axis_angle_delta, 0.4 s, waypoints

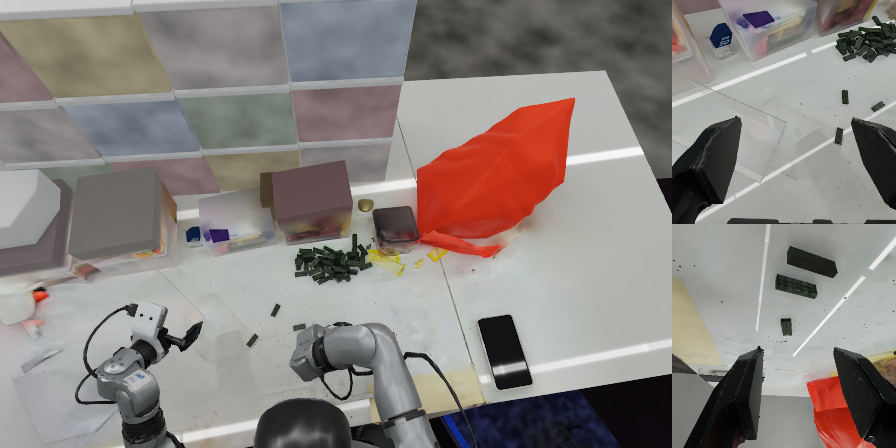R 254 -79 62, 17 -51 -84, 94 34 -1, 49. L 290 280 177, 71 -33 -62, -36 -93 8, 80. Camera 57 -29 1046, 45 -2 -90, -5 -100 -1

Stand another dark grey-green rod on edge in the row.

right position: -0.1 -2.2 0.2; rotation: 0.03 0.06 1.00 38.9; gripper: 5.0
left position: 0.0 0.0 0.0
